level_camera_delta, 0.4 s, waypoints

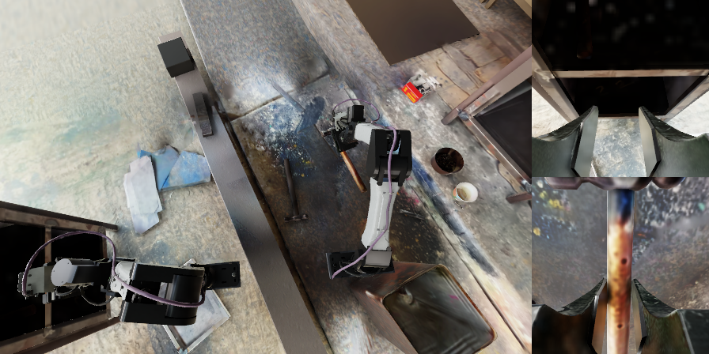R 317 1023 463, -8 95 31, 93 -4 36, 24. L -585 749 -61, -95 23 -19, -21 -5 98, 43. Camera 1271, -1 95 31, 100 1 0

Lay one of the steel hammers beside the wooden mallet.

R451466480500505499476 L543509535495513491501
